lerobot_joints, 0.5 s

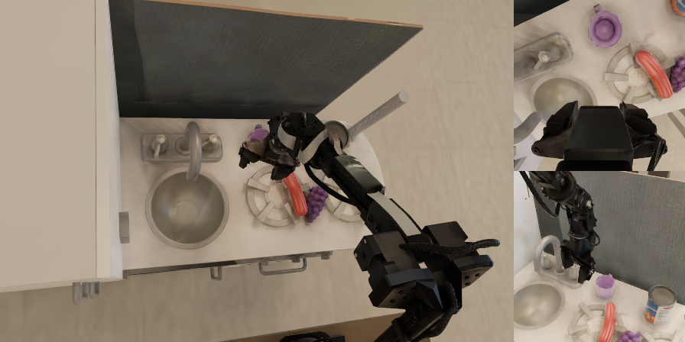R joints 5 27 15 6 53 21, 326 41 137, -9 5 -99, -33 -94 -2, 52. Camera 149 250 765, 25 -30 -92, -7 -96 29
{"j1.pos": 5.4, "j2.pos": 27.4, "j3.pos": 15.3, "j4.pos": 5.9, "j5.pos": 52.7, "j6.pos": 20.9, "grip.pos": 100}

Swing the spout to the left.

{"j1.pos": 15.9, "j2.pos": 27.9, "j3.pos": 10.4, "j4.pos": 2.3, "j5.pos": 52.3, "j6.pos": 32.8, "grip.pos": 100}
